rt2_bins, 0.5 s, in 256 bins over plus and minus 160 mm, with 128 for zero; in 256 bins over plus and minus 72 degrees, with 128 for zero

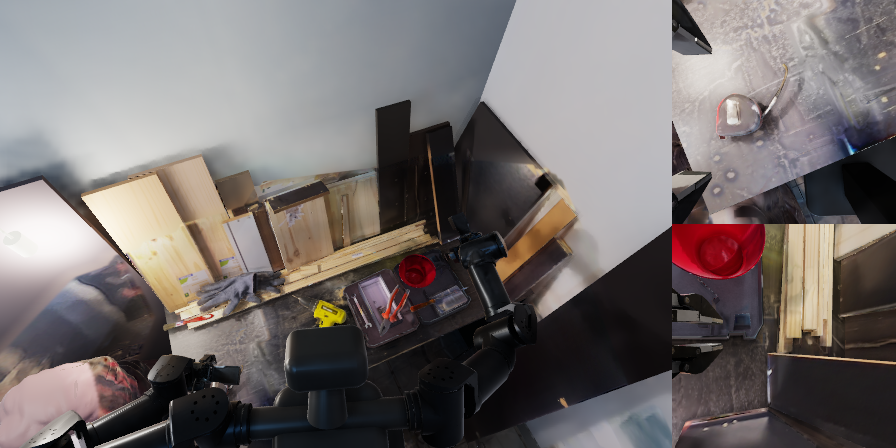R 543 -460 99, 36 14 -92, 33 -94 -2, 21. L 161 373 98, 1 -1 -100, -99 11 -1, 107. Camera -89 -27 1395, 52 -2 -85, -6 -100 -2

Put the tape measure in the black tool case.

0 128 128 128 128 128 128 207 128 128 111 128 128 132 0
